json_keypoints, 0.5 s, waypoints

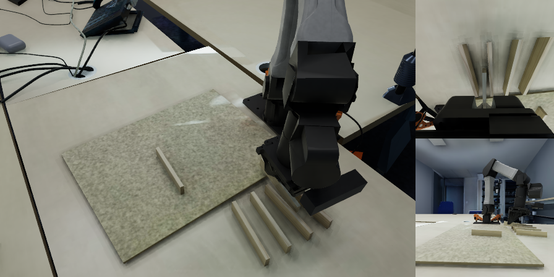R 133 141 40, -3 -12 -99, 100 -6 -2, 6. Camera 428 440 496, -35 -64 -68, -87 49 -1
{"arm": {"points": [136.7, 155.3, 159.4, 120.7, 142.1, 40.5, 146.2, 140.4, 40.0]}}

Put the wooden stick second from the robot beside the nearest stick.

{"arm": {"points": [193.4, 59.8, 207.8, 182.4, 56.4, 88.0, 202.4, 55.8, 87.8]}}
